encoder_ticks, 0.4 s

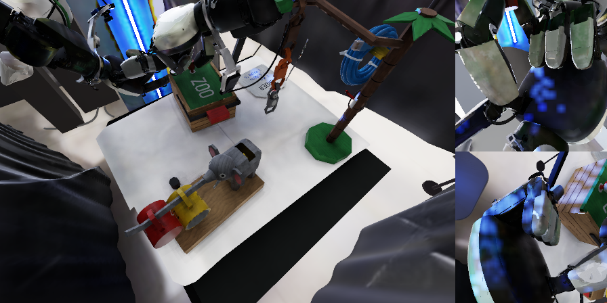R joints -56 -53 38 64 -17 38, 231 -36 73, 55 83 -2, 43 -26 86, 66, tips 11 116 79, 14 25 85, 15 73 13, 34 72 4, 50 73 -9. L joints 18 -86 80 112 -80 -22, 264 17 91, -62 41 -67, -57 -82 2, 13, tips 36 -94 65, 34 -53 67, 19 -73 9, 32 -72 -5, 47 -70 -19. Camera 668 -182 402, -41 33 -85, 60 80 2
1407,1445,2476,2779,1858,2480,66,11,116,79,14,25,85,15,73,13,34,72,4,50,73,-9,2257,1071,2963,3323,1141,1801,13,36,-94,65,34,-53,67,19,-73,9,32,-72,-5,47,-70,-19

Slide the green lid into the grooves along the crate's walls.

1407,1445,2476,2779,1858,2480,72,11,116,79,14,25,85,15,73,13,34,72,4,50,73,-9,2268,1069,2966,3323,1148,1813,0,36,-95,65,34,-53,67,19,-73,9,32,-72,-5,47,-70,-19
